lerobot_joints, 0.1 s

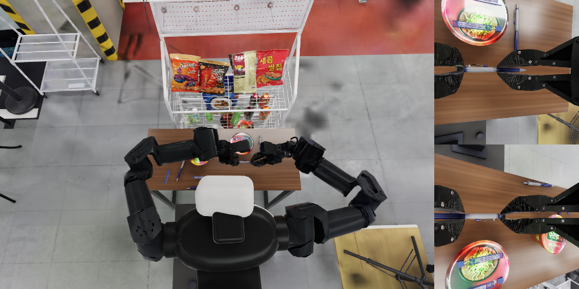R joints -34 -71 55 -118 -25 25 49, 355 -172 100, 2 61 -79, 100 -3 0, 8. L joints -70 20 -80 -109 51 72 -19, 357 -90 115, -1 -42 -91, -100 3 0, 5. Camera -11 23 1354, 35 -1 -94, -6 -100 -1
{"right_j1.pos": -34.2, "right_j2.pos": -71.2, "right_j3.pos": 55.1, "right_j4.pos": -117.5, "right_j5.pos": -24.6, "right_j6.pos": 25.3, "right_j7.pos": 48.8, "right_grip.pos": 9, "left_j1.pos": -69.9, "left_j2.pos": 20.5, "left_j3.pos": -79.8, "left_j4.pos": -108.5, "left_j5.pos": 51.5, "left_j6.pos": 72.0, "left_j7.pos": -18.6, "left_grip.pos": 5}

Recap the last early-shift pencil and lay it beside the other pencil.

{"right_j1.pos": -34.2, "right_j2.pos": -71.2, "right_j3.pos": 55.1, "right_j4.pos": -117.6, "right_j5.pos": -24.7, "right_j6.pos": 25.3, "right_j7.pos": 48.8, "right_grip.pos": 0, "left_j1.pos": -70.2, "left_j2.pos": 19.7, "left_j3.pos": -79.8, "left_j4.pos": -107.5, "left_j5.pos": 51.5, "left_j6.pos": 72.1, "left_j7.pos": -19.1, "left_grip.pos": 0}
